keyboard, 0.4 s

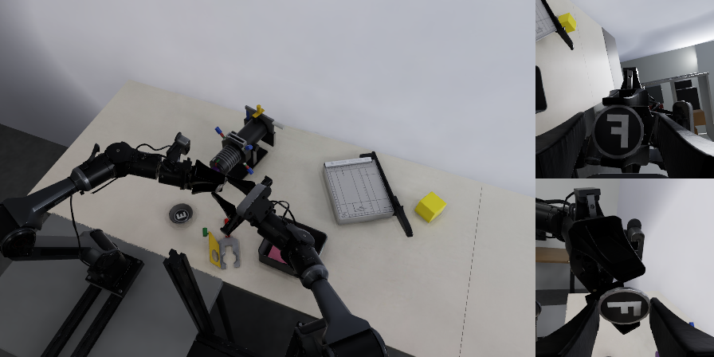R -101 783 523, -79 -5 61, 61 -15 78, 45. L -115 774 535, 97 20 -11, 16 -94 -31, 62. Camera 1154, 0 82 58, 100 0 0

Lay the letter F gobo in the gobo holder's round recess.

R> a1 x45 L> a16 r2 w1
